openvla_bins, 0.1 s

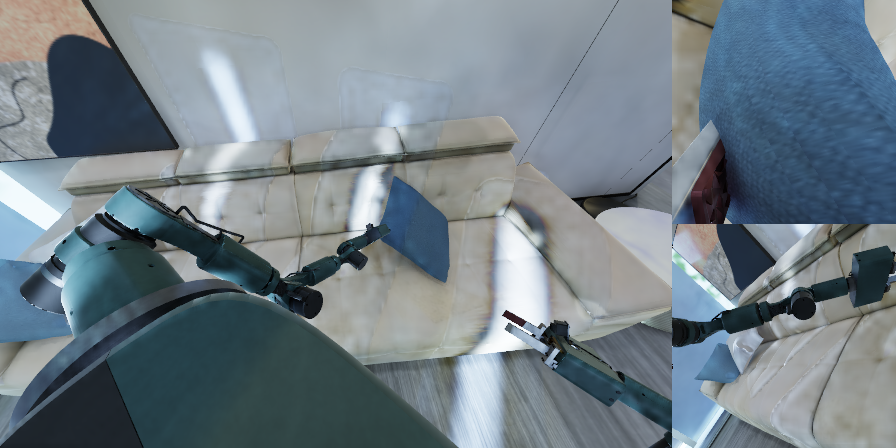R 382 214 496, -73 -44 52, 56 4 83, 85. L 203 37 997, 64 -18 75, 61 -46 -64, 30. Base. Head 40 49. Camera 1015, -7 -67 -74

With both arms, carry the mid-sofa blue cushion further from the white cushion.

128 128 128 128 128 128 254 128 128 128 128 128 128 0 128 128 128 128 128
